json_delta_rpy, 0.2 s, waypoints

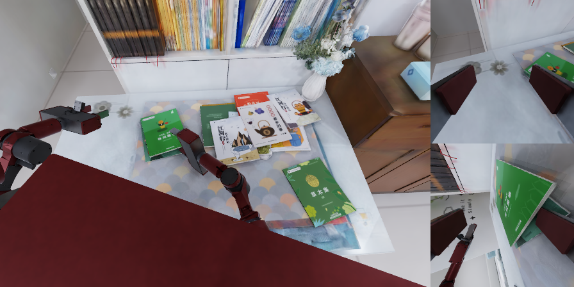R 450 292 70, 43 83 -36, -17 -32 -93, 92. L 430 607 143, 84 3 -53, 4 -100 0, 69. Base. Head 19 57. Camera 91 18 725, 51 18 -84, 33 -94 0

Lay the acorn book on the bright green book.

{"right": {"position": {"x": -12.0, "y": -22.2, "z": 9.7}, "grip": 0.99}, "left": {"position": {"x": -0.1, "y": 0.1, "z": 0.1}, "grip": 0.76}}
